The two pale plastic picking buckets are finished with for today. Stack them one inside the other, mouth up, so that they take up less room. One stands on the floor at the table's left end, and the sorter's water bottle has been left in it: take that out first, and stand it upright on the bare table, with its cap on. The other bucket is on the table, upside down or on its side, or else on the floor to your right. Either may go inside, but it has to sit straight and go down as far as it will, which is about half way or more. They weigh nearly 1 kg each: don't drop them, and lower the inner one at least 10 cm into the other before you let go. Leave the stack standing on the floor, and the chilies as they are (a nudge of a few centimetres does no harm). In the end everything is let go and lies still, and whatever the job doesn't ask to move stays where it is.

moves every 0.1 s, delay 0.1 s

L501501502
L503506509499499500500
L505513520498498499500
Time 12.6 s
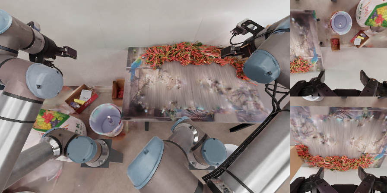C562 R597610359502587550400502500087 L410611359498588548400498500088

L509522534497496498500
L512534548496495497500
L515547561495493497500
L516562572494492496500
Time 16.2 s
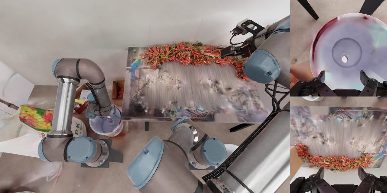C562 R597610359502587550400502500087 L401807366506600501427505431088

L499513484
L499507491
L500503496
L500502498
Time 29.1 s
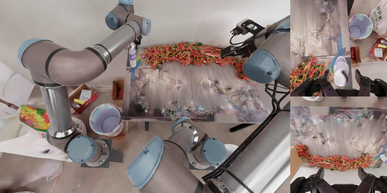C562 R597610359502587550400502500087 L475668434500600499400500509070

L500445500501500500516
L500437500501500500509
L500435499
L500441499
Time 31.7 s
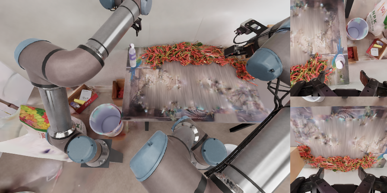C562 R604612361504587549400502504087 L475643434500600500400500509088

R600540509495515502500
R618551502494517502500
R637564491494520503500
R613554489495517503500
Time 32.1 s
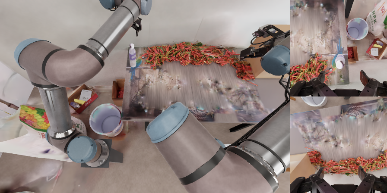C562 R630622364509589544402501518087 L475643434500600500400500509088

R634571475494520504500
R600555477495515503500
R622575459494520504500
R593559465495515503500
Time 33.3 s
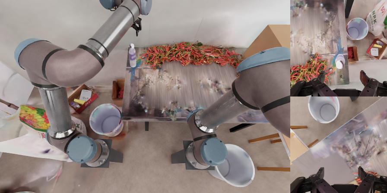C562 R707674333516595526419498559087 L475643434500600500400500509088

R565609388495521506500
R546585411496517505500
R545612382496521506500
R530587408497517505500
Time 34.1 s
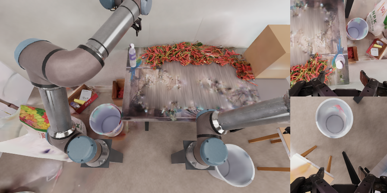C562 R730723283513598514443496582087 L475643434500600500400500509088

R487606391498520507500
R486581417498515505500
R472600401498519507500
R475576426499514505500
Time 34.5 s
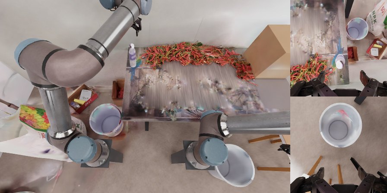C562 R728745260510599511455495589087 L475643434500600500400500509088

R461593414499517507500
R467571436499513505500
R454584427499516506500
R442591425499518507500
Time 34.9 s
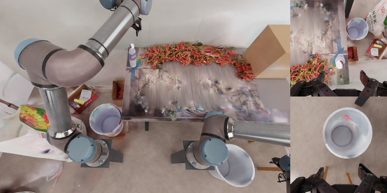C562 R722763243507599509466494594087 L475643434500600500400500509088

R451574440500514506500
R443577442500515506500
R441573449500515506500
R440569455500514505500
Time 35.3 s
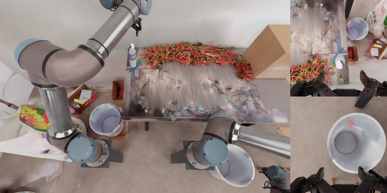C562 R708784226503600508480493598087 L475643434500600500400500509088

R444561463500513505500
R456546473500510503500
R470530483500506502500
R482518490500504501500
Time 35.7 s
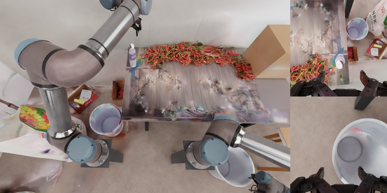C562 R697796218500600508489492599087 L475643434500600500400500509088

R490509495
R495505498
R497503499
R498502499
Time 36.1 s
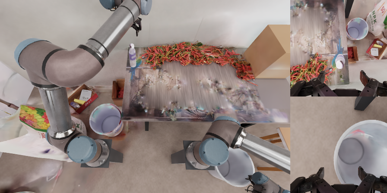C562 R694800216500600508492492599087 L475643434500600500400500509088

R498501499
hold
hold
hold
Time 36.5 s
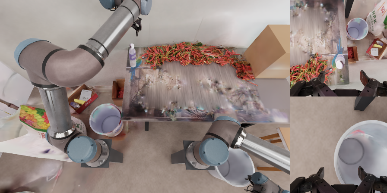C562 R694800216500600508492492599087 L475643434500600500400500509088

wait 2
R501509499
R502532498
R501563497
R498591498
R494603500
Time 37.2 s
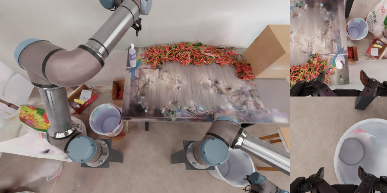C562 R694807216500600508492492599087 L475643434500600500400500509088

R492593502
R492568503
R494542502
R497523501
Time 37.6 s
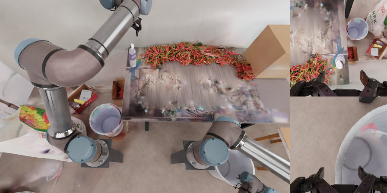C562 R692830216500600508492492599087 L475643434500600500400500509088

R499511501
R500505500
R500502500
hold
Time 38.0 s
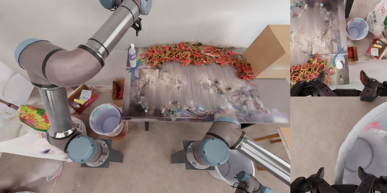C562 R692832216500600508492492599087 L475643434500600500400500509088

hold
hold
hold
R500499500500500500460
R500499500500500500460
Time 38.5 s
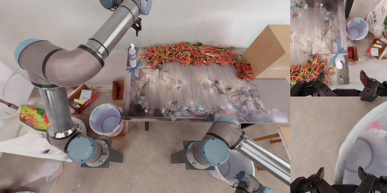C562 R692833216500600508492492599087 L475643434500600500400500509088

R500499500500500500460
hold
R501499500500500500460
R501499499500500500460
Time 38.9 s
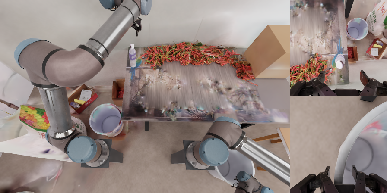C562 R692833216500600508492492599053 L475643434500600500400500509088

R501500499500500500460
R501500500500500500460
R500500500500500500463
R500500500500500500477
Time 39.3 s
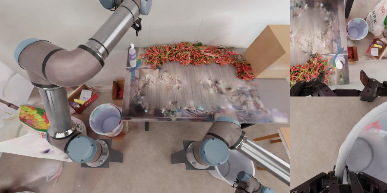C562 R692832216500600508492492599016 L475643434500600500400500509088

R501500500500500500490
R501500500500500500492
R501500500500500500493
R501500500500500500493
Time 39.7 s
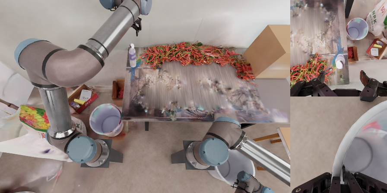C562 R692832216499600508492492599007 L475643434500600500400500509088

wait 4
R500486500
R500473500
R500449500
R499430501
R499415501
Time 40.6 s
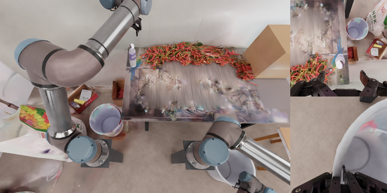C562 R692825216499600507492492599008 L475643434500600500400500509088

R499406501
R499426502
R499424502
R498422502
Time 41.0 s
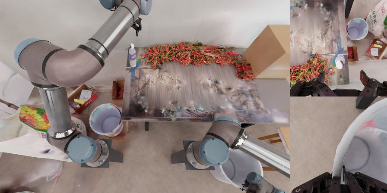C562 R692806215500600507492493599008 L475643434500600500400500509088

R499414502
R499406502
R499426502
R498424502
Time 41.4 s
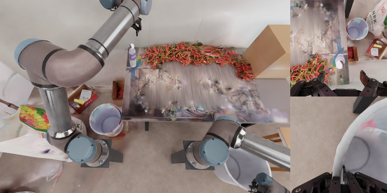C562 R692787215500600507492493599008 L475643434500600500400500509088

R498422502
R499414502
R499406501
R499427502
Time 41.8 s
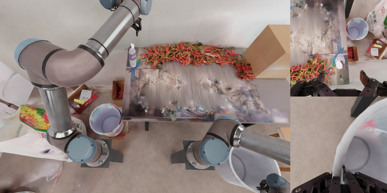C562 R692768215499600507492493599008 L475643434500600500400500509088

R498424502
R498422502
R499414502
R499406501
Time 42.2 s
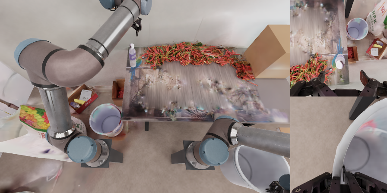C562 R692748215499600507492492599008 L475643434500600500400500509088

R499427502
R499424501
R499422501
R500413501
